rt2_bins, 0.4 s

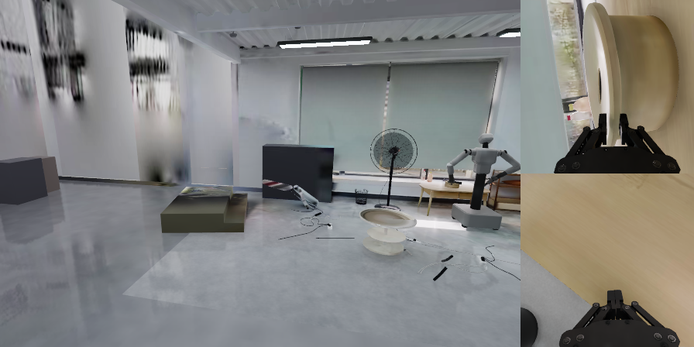R 240 -151 62, 48 41 -78, 64 -76 0, 0. L 391 202 91, 87 -39 -30, -27 12 -95, 15. Camera -4762 2376 1261, 95 21 -22, 22 -98 0

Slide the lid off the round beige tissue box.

0 146 163 129 131 125 142 255 98 148 128 128 128 128 255
